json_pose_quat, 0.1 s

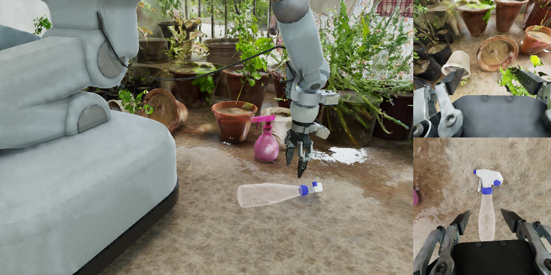R 178 -543 102, -2 5 -100, -76 -65 -2, 72. L 299 210 230, 81 -13 -58, -16 -99 0, 101. Camera -751 -741 588, 82 43 -39, 47 -88 0
{"right": {"position": [0.178, -0.543, 0.102], "rotation": [0.020, -0.909, 0.416, 0.021], "gripper": 0.072}, "left": {"position": [0.299, 0.210, 0.230], "rotation": [0.038, 0.886, -0.070, 0.458], "gripper": 0.101}}

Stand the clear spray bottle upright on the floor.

{"right": {"position": [0.178, -0.547, 0.099], "rotation": [0.017, -0.904, 0.426, 0.036]}}
